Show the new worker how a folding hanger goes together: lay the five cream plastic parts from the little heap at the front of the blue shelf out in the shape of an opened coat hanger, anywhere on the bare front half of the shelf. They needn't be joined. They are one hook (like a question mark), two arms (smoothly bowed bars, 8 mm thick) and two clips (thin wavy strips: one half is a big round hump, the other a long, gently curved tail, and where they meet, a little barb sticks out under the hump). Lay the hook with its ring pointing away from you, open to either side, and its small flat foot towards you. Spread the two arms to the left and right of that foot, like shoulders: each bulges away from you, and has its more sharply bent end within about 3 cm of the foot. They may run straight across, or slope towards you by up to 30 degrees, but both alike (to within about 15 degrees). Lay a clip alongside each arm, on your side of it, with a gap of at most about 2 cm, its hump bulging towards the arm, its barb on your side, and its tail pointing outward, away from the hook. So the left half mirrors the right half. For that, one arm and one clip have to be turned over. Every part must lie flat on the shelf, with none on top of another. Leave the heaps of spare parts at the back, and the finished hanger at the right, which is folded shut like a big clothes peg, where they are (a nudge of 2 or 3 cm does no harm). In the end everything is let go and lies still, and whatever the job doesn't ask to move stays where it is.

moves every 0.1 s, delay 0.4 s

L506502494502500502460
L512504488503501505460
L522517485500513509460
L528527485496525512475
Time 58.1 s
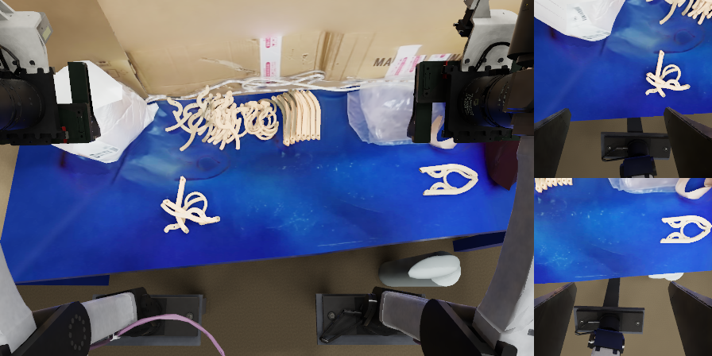C573 R564623310498588547600501503087 L426624310497588548600502502087

L528536487491538515484
L526539490488547518500
L523541491484554519500
L522542491482559519500
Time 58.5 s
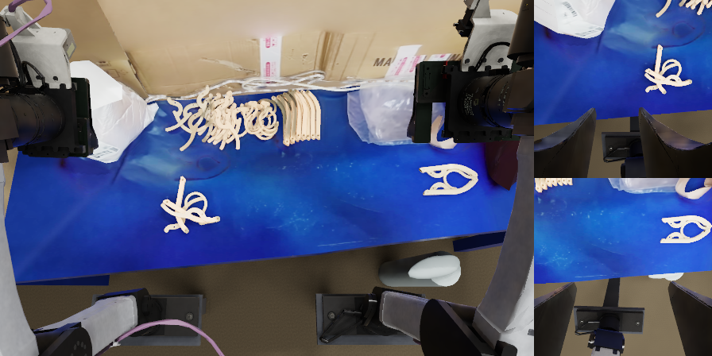C573 R564623310498588547600501503087 L434629305498588547599507490026

L520538493483562518500
L519536492483563517500
L519532492485565515500
L519531492486565514500
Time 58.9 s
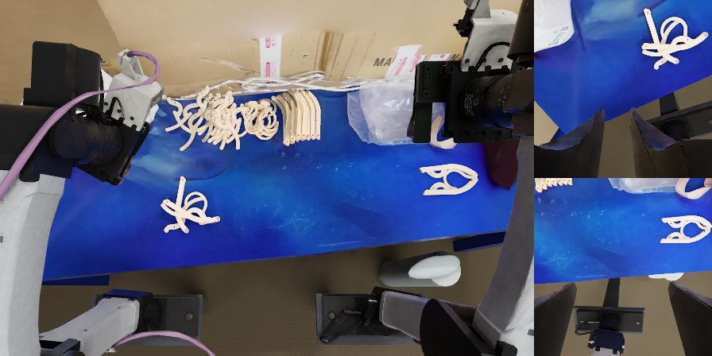C573 R564623310498588547600501503087 L443644301503595530578516440024

L521532495487566513500
L523532497488566511500
L525534497487565510500
L528537496486564509500
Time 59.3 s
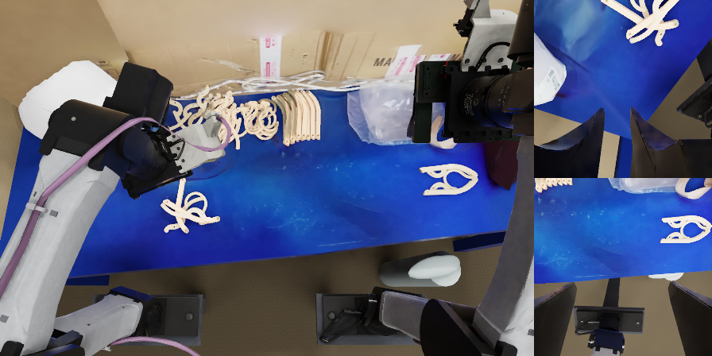C573 R564623310498588547600501503087 L451655298501599511522511403024

L530542493487559509500
L530546491487554508500
L525547488489539503500
L521548487491525499500
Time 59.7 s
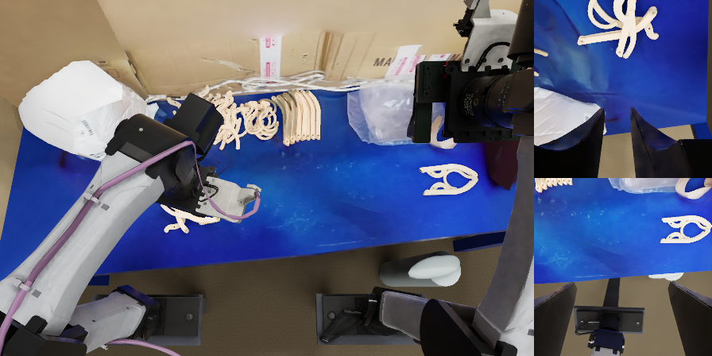C573 R564623310498588547600501503087 L459666295491600498456495410024

L509537491494512498500
L501528492495504499500
L499516495496501499500
L500509496497501498500
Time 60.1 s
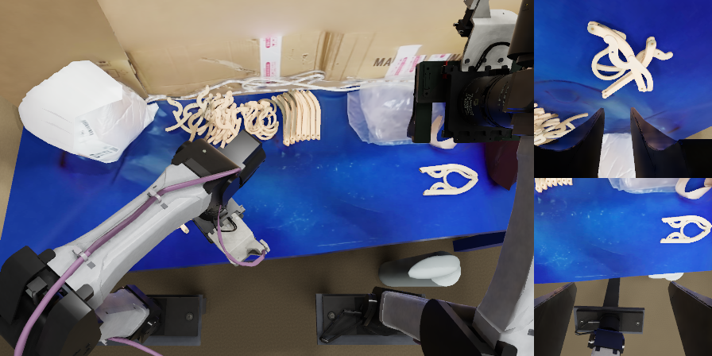C573 R564623310498588547600501503087 L468681292484598494422483439024

L502506497498501498500
L502505497498501498500
L502504497498500498500
L502504497498500498500
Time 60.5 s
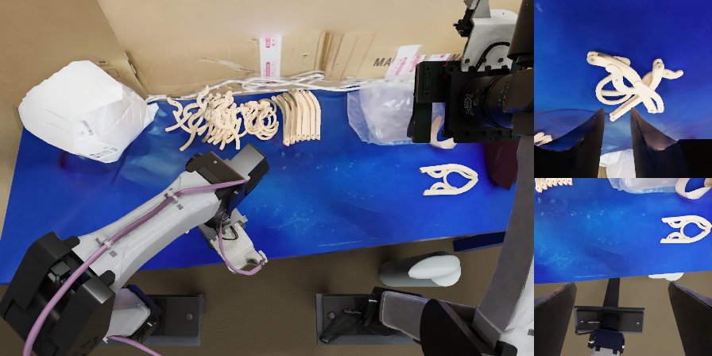C573 R564623310498588547600501503087 L468687291483598492420481443024

L502504497498500498500
L502504497498500498500
L502504497498500498500
L502504497498500498500
L501503497
L501502498
hold
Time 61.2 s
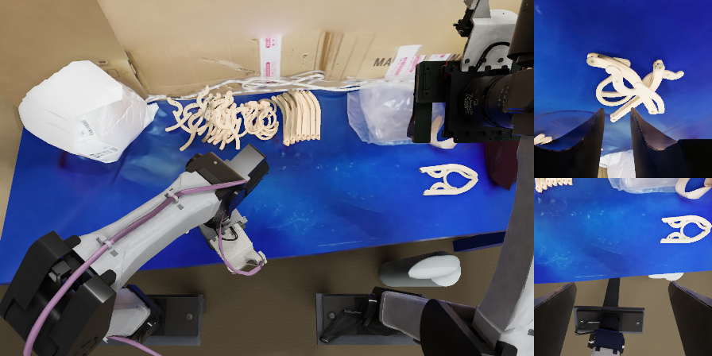C573 R564623310498588547600501503087 L468688290483598492420482443024

hold
hold
L499506499
L498512499
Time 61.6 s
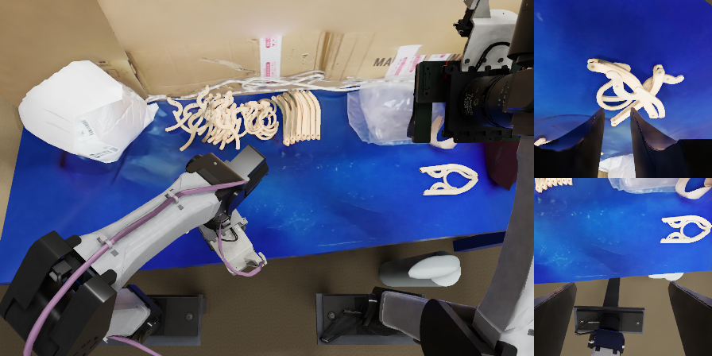C573 R564623310498588547600501503087 L468688290484598490419482444024

L497516498
L496518497500500500500
L495516497
L495513497
L497509499
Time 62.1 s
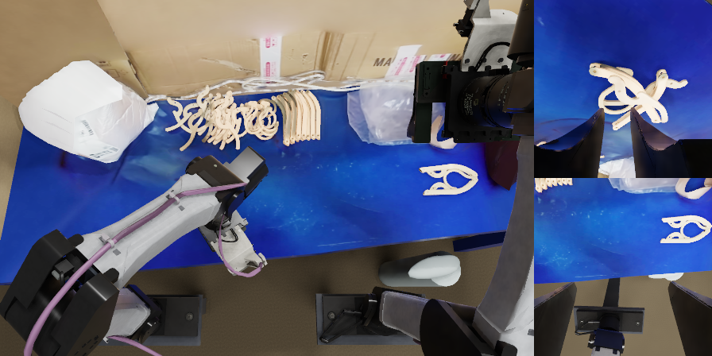C573 R564623310498588547600501503087 L468691290485599491419483444024

L497506499
L498503500
L498502500
hold
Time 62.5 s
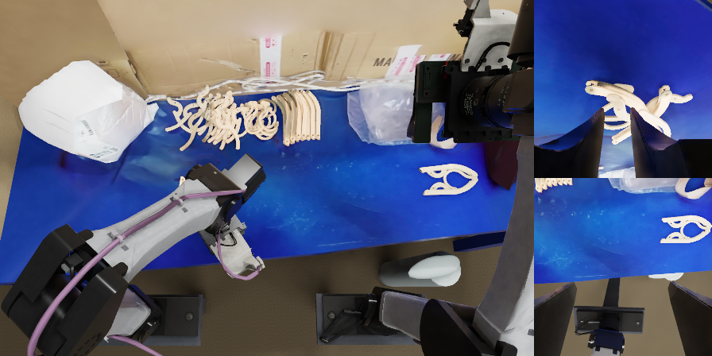C573 R564623310498588547600501503087 L468696289486599492419483444024

L498501500
L498501500
hold
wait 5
L500500500500500500494
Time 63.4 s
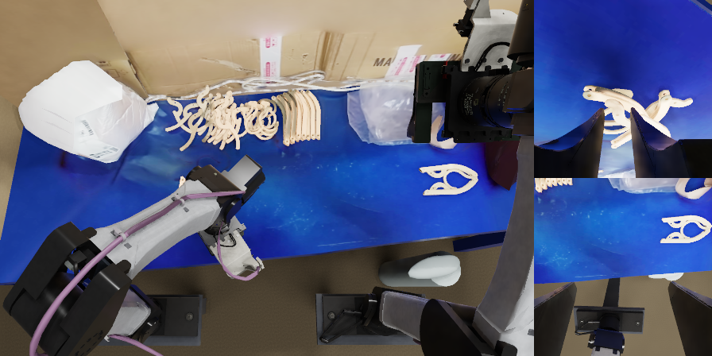C573 R564623310498588547600501503087 L467697289485599491419483444024

L500500500500500500494
L500500500500500500489
L500500500500500500490
L500500500500500500492
L500500501500500500494
L500500500500500500495
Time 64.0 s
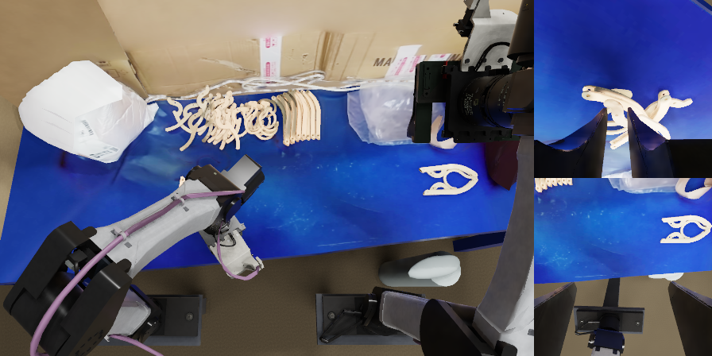C573 R564623310498588547600501503087 L467697289485599491419483444014

L500500500500500500495
L504487506503500498504
L508475511506500496500
L509465512506500495500
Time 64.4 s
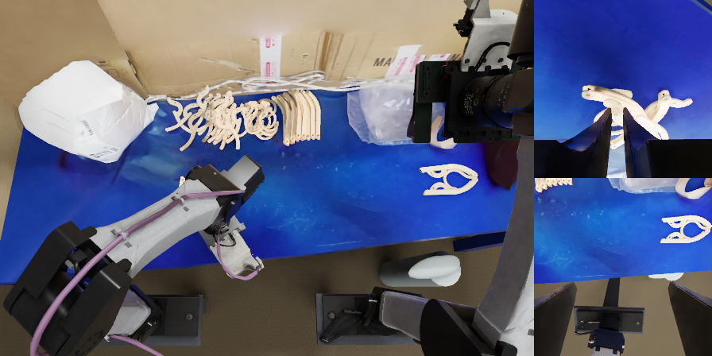C573 R564623310498588547600501503087 L467697289485599491419483444010

L508458511506500495500
L506455508505500496500
L504454505504500497500
L505460506505500497500
L505467507505500496500
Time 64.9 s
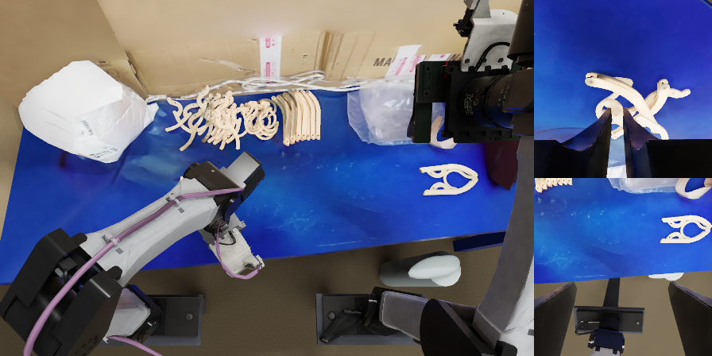C573 R564623310498588547600501503087 L468690290487599493419485443010

L501487502501500499500
L498503497498500502500
L498504497
L498504497
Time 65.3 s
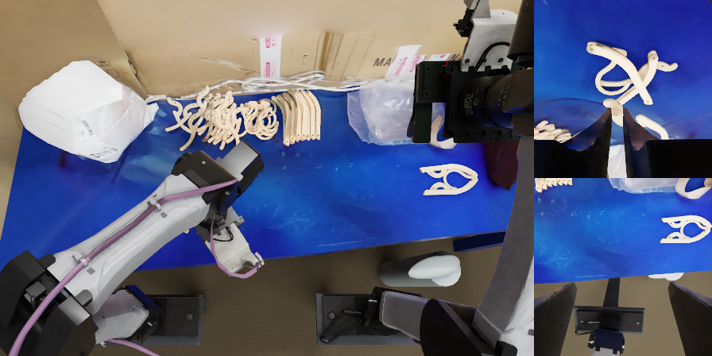C573 R564623310498588547600501503087 L468680290487599493419486443010

hold
hold
hold
L514495502502499499500
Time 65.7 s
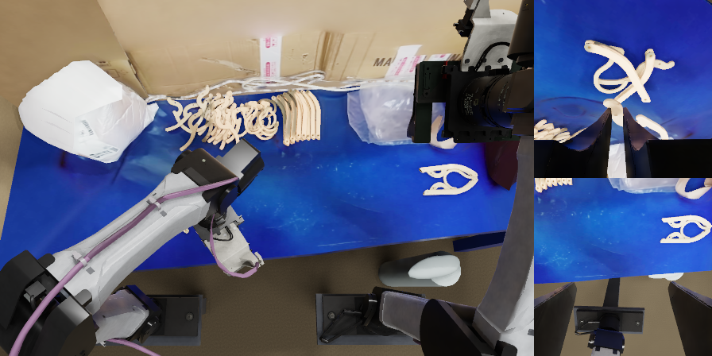C573 R564623310498588547600501503087 L467681289486599492419484444010

L529490506504499497500
L549490507506492496500
L563490506507486495500
L571494502507475494500
L576494501508466493500
L576495499507461492500
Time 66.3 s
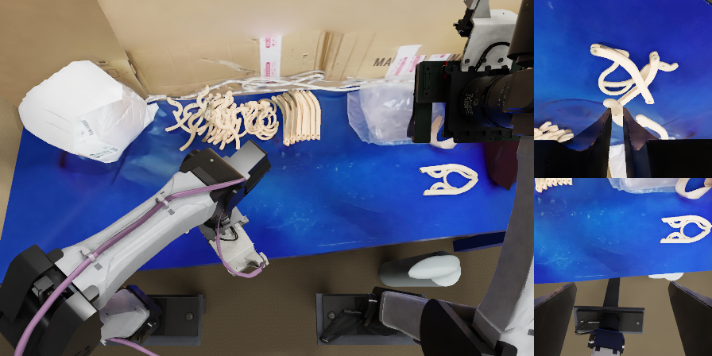C573 R564623310498588547600501503087 L473680290486599493419485444010

L573497498506460491500
L563507498504464491500
L555517497502469492500
L532530493500477497500
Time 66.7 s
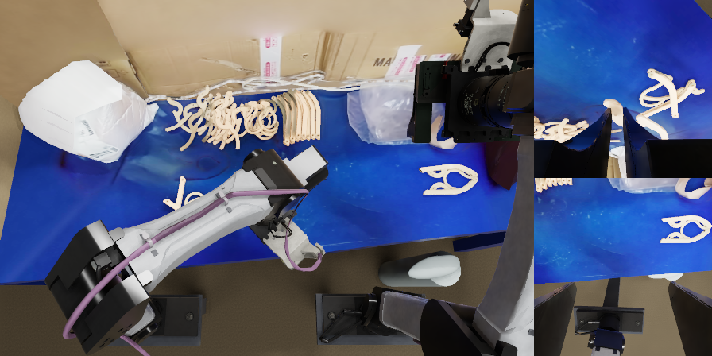C573 R564623310498588547600501503087 L497680291492600498433493426010

L514540489498484500500
L502535493498490501500
L495531497498494502500
L498521499499497501500
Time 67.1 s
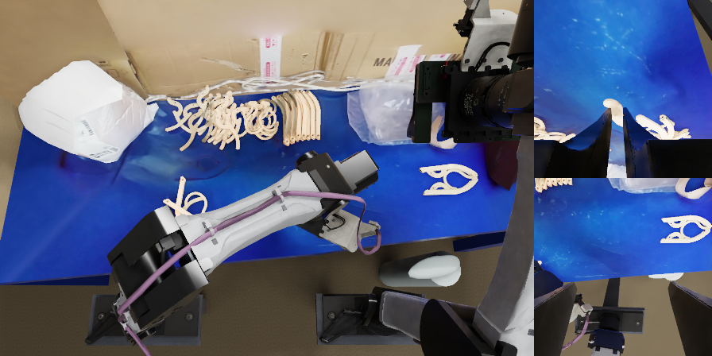C573 R564623310498588547600501503087 L514687291499600500458499409010

L500514498
L500508498
L501504499
L501502499
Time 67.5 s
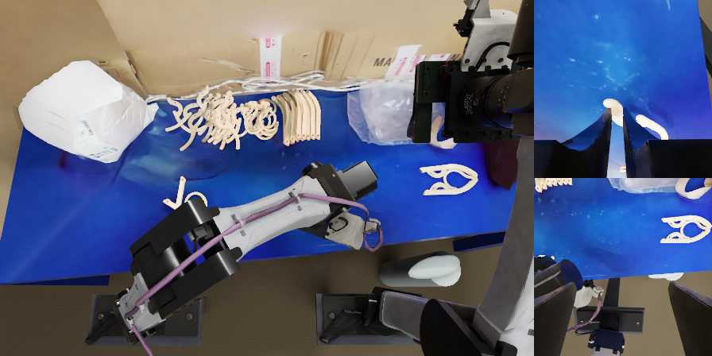C573 R564623310498588547600501503087 L514698290498600499464498407010

L501502499
L501502499
L501502499
L501502499
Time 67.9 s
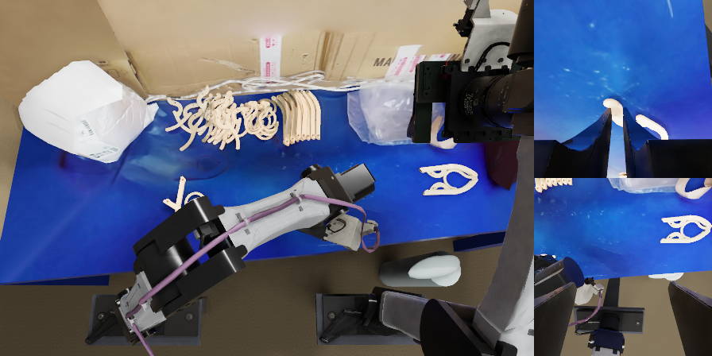C573 R564623310498588547600501503087 L514699290498600498464498407010

L501502499
L501501499
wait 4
L501500500500500500514
L501500500500500500509
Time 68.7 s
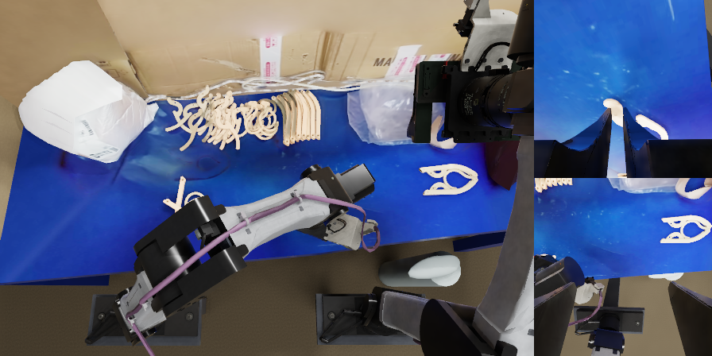C573 R564623310498588547600501503087 L514700289498600498465498406010

L501500500500500500505
hold
hold
L502499500
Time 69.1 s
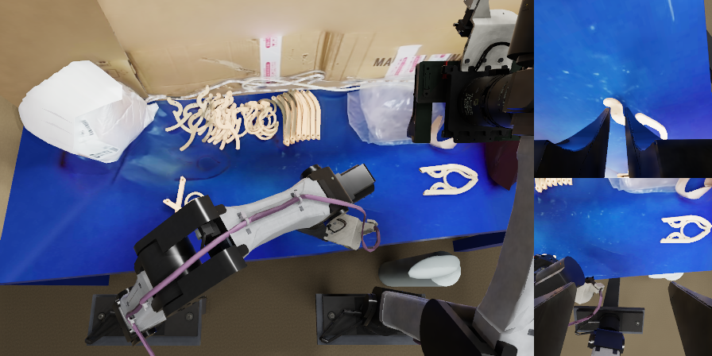C573 R564623310498588547600501503087 L513700289498600498466497406021

L502499500
L507477504502500496500
L512456507504500493500
L504438510507488494505
L495426512510476495505
L477441509510459498500
